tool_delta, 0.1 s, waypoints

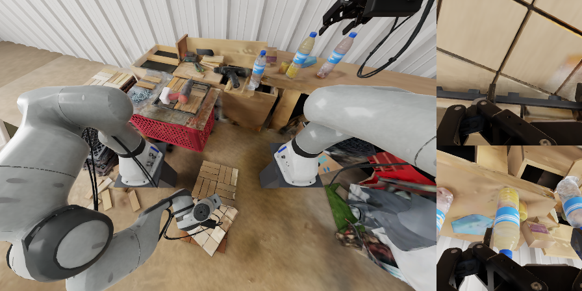R 438 206 609, -1 89 46, -100 0 -1, 88. L -58 925 60, 4 98 17, -98 0 22, 88. Camera 987, 0 88 48, 100 0 0

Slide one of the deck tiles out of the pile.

L495501499500499500500
